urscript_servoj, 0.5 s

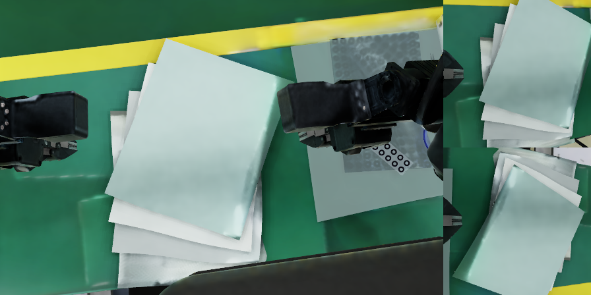R joints -32 -53 63 -139 -6 67 49, 287 -105 165, -1 39 -92, 100 2 0, 0. L joints -7 65 -34 -130 -8 39 -70, 313 233 164, -3 -34 -94, -99 10 0, 0. Camera 160 35 896, 17 -2 -99, -12 -99 0
servoj([-0.5503, -0.9268, 1.0922, -2.4235, -0.1011, 1.1720, 0.8533]) # right
rq_move(255) # right
servoj([-0.1300, 1.1411, -0.5893, -2.2619, -0.1398, 0.6851, -1.2146]) # left
rq_move(255) # left

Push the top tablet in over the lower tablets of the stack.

servoj([-0.4625, -0.9468, 1.1234, -2.3492, -0.0743, 1.0174, 0.7872]) # right
servoj([-0.3729, 0.9460, -0.8090, -1.9829, -0.3534, 0.4501, -1.3597]) # left
